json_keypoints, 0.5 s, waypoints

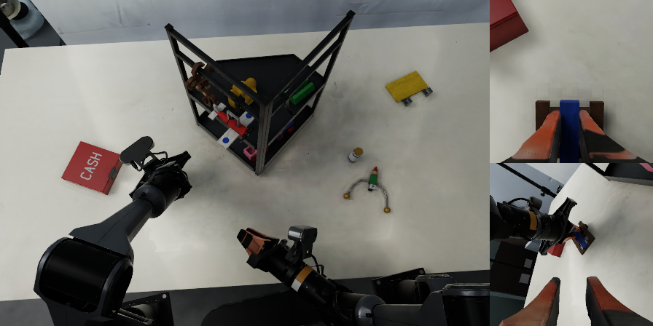R 158 52 137, 67 68 -30, 12 -50 -86, 25. L 344 261 35, 39 28 -88, 58 -81 0, 16. Camera 73 59 874, 31 -2 -95, -8 -100 -1
{"right": {"points": [77.7, -29.3, 173.1, 154.9, 63.8, 155.9, 160.3, 41.1, 117.1]}, "left": {"points": [297.4, 227.6, 140.5, 354.5, 246.9, 35.2, 333.8, 275.7, 35.3]}}

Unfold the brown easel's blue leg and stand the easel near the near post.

{"right": {"points": [77.6, -29.6, 172.5, 154.2, 66.5, 161.5, 161.1, 38.2, 112.0]}, "left": {"points": [289.3, 225.5, 193.9, 344.0, 242.6, 87.5, 327.4, 266.1, 86.6]}}
